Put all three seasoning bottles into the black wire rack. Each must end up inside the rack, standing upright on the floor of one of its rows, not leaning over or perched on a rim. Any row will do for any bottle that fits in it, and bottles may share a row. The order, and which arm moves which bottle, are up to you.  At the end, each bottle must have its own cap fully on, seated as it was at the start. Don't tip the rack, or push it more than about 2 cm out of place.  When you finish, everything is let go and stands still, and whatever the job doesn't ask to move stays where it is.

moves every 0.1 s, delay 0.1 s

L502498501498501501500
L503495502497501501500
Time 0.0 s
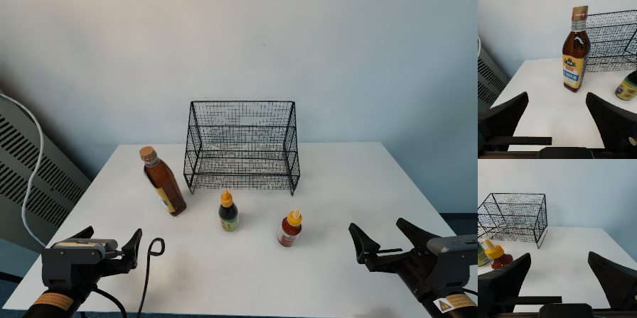C546 R571600295492527596600498509100 L427603294500537593600509497100

L507489505493503502500
L509483507490504502500
L511480511488506503500
L512480513487507503500
L512482517487508502500
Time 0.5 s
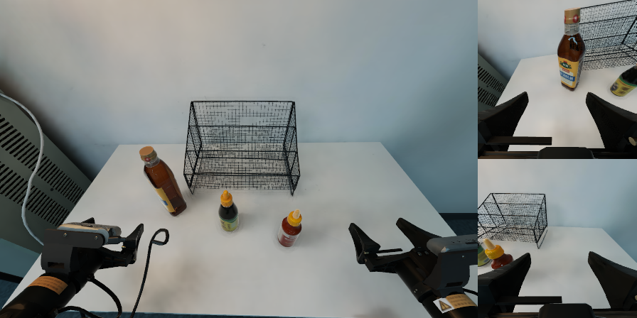C546 R571600295492527596600498509100 L430598297503548588599513490100

L513484519487508502500
L508490513491508500500
L506494511492509499500
L504494510495509498500
L509489517495513497500
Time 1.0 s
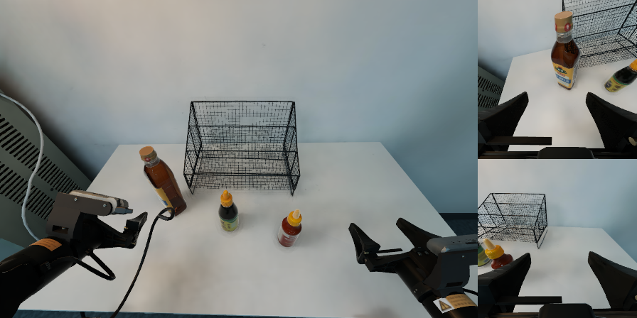C546 R571600295492527596600498509100 L432594302508560579597514480100

L510484524497517496500
L508484527496519495500
L504486528498522493500
L502487528500525491500
L500488525503524490500
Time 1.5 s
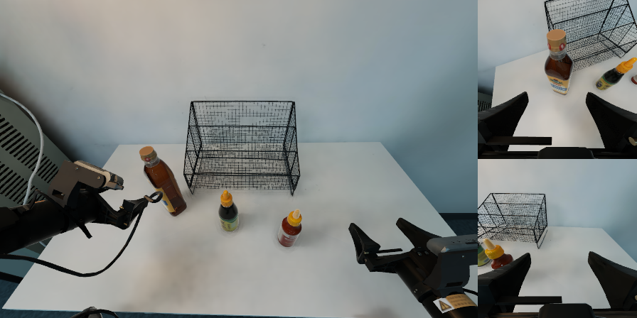C546 R571600295492527596600498509100 L433589311528564571591507458100

L500489521505523489500
L501491515505517491500
L501493510504512493500
L502496506502506495500
L502495503502503496500
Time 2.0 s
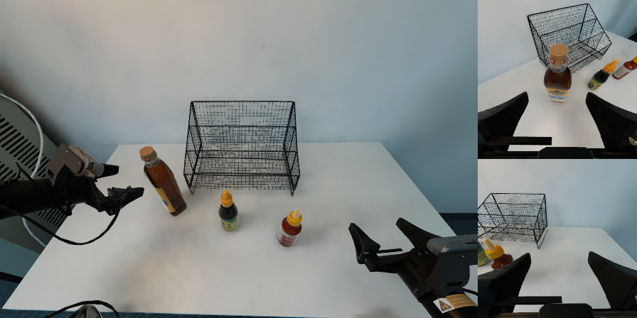C546 R571600295492527596600498509100 L432587318550559563578500437100

L502496502501502497500
L502497502501501497500
L502497502
L502497502
L502498501
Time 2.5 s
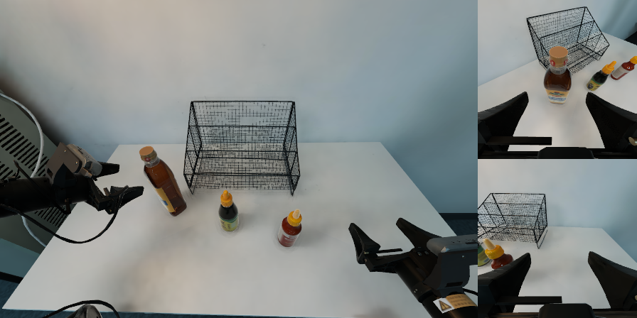C546 R571600295492527596600498509100 L433587318552557563577499436100

L501498501
hold
hold
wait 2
L505505506
L509510512
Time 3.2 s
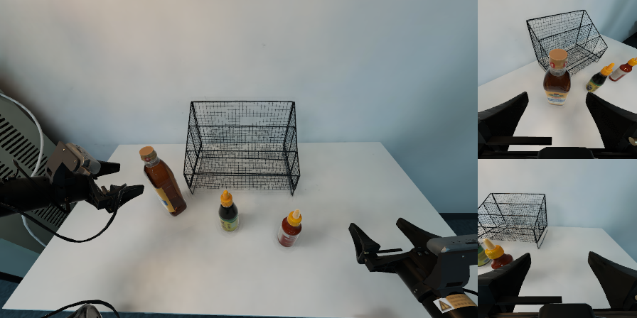C546 R571600295492527596600498509100 L433586319553556563577498436100

L515518520
L519525525
L519527525
L517525523
L514522520
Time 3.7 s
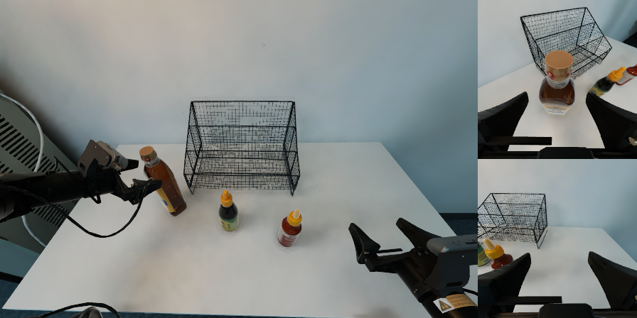C546 R571600295492527596600498509100 L440592327555555563576498435100

L513520517
L509516511
L507512507
L504508502
L502506499
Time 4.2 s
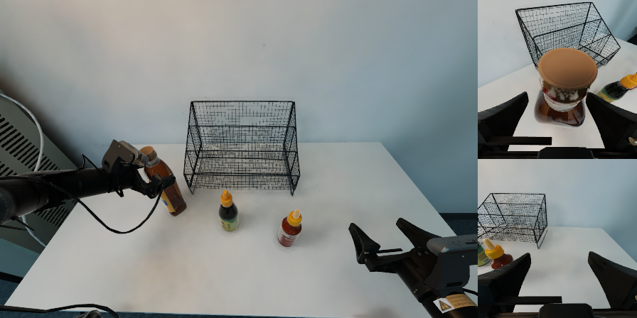C546 R571600295492527596600498509100 L444598334554555564577498436100

L501505498
L501505498
L501505498499500501460
L501505498499500501460
L501505498499500501460
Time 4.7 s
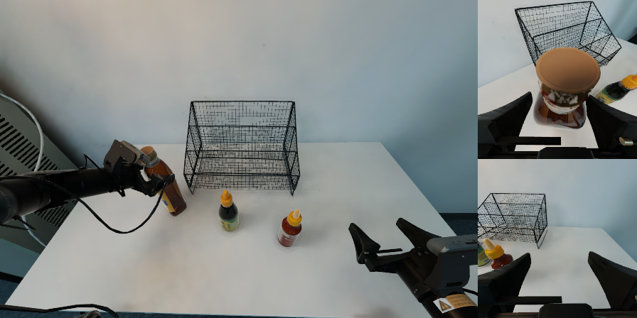C546 R571600295492527596600498509100 L445598334554555564577498436079

L498504499499499501460
L498504499499499501460
L498504499499499501460
L498497499
L499491499
L499476499
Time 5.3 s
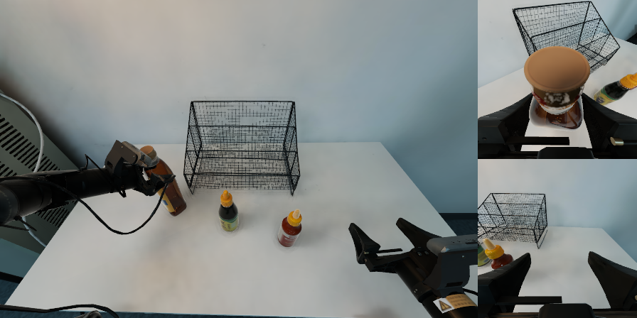C546 R571600295492527596600498509100 L445598333554555563576499435072

L498462500
L500455501
L502448503504500498490
L504448506507501497490
L507450508510502496490
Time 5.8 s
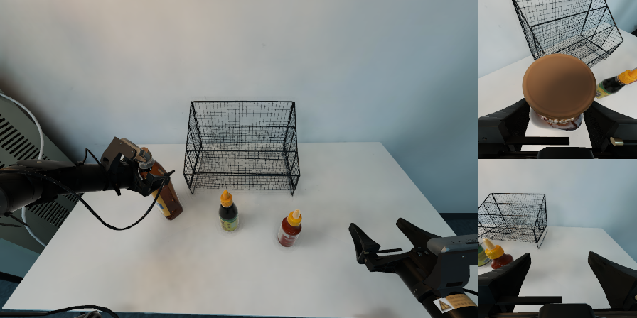C546 R571600295492527596600498509100 L443597331550565558578496437072

L507455508511502496490
L507458508511502496490
L506458508511502497490
L506458508511501497490
L506463508510501497490
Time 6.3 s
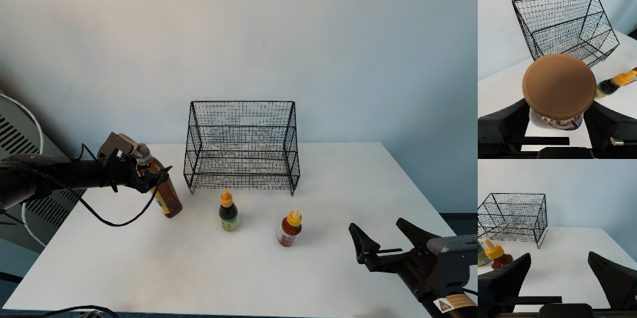C546 R571600295492527596600498509100 L444593331551563558577496436072

L504475507507500497490
L502487504503500498490
L500496502
hold
hold
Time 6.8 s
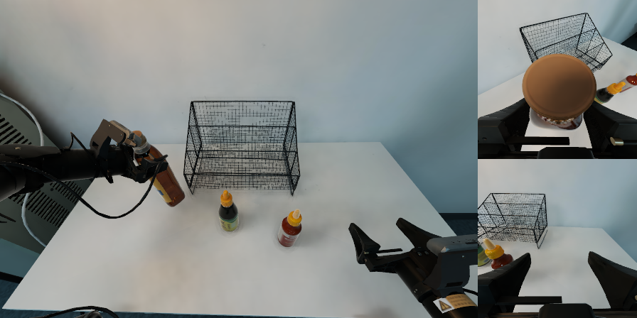C546 R571600295492527596600498509100 L445585333554557562576498436072

hold
L499495501500499500490
L498490502
L498477503500496501490
L498465503500495501490
L499453504500492501490
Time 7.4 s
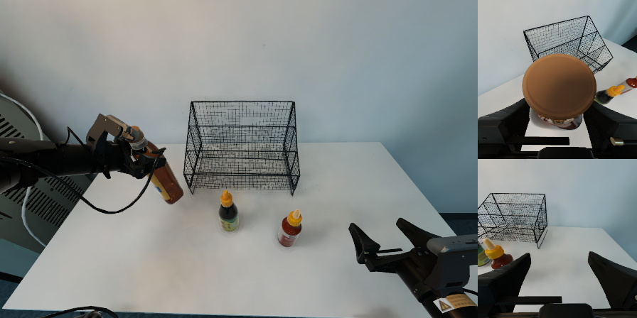C546 R571600295492527596600498509100 L444581334552558563578498438072

L501446505500491500490
L504444508500489500490
L506445512500487501490
L509448519501486501490
L510450525503484501490
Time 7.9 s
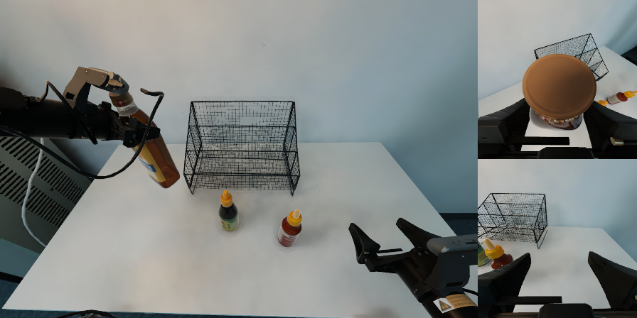C546 R571600295492527596600498509100 L447560335545560566584496446072

L514455531504484501490
L516459535505483501490
L517463540506482501490
L519463542508481502490
L521466546510480502490
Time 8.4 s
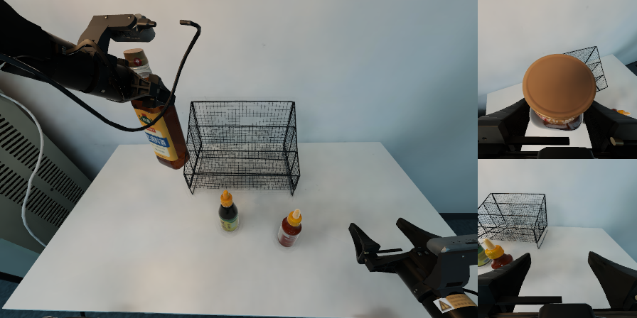C546 R571600295492527596600498509100 L457547342533566568592495461072

L524467549511479502490
L525473552513477502490
L526477554514476503490
L522481549515479503490
L518482544515482504490
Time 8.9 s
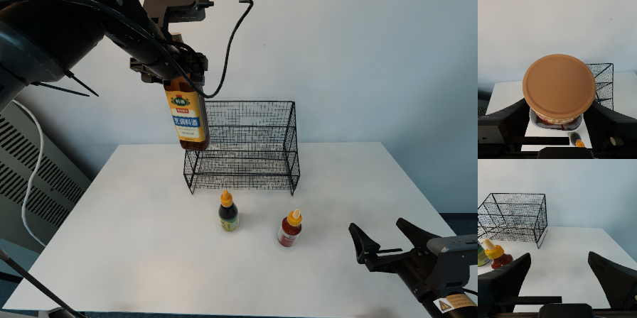C546 R571600295492527596600498509100 L469546357510569571599497490072

L510480533515488504490
L504476525516492504490
L499472518516496504490
L496469515516499504490
L496468514516500504490
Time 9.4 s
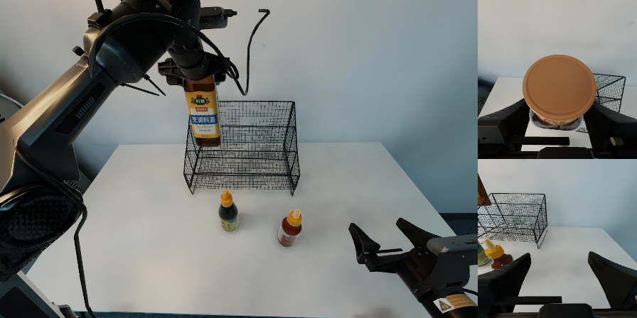C546 R571600295492527596600498509100 L475550364498570572600498505072

L496468514516501504490
L496469514516501505490
L496470514515501505490
L496471513515501504490
L498474512513501503490
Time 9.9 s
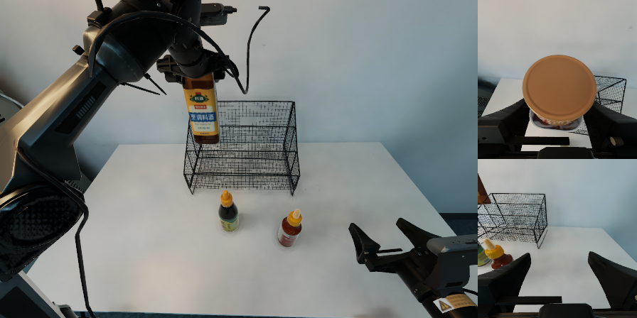C546 R571600295492527596600498509100 L474548365496567574600500506072

L499480510510501502490
L500486506507501501490
L500492503504501501490
L501496501
hold
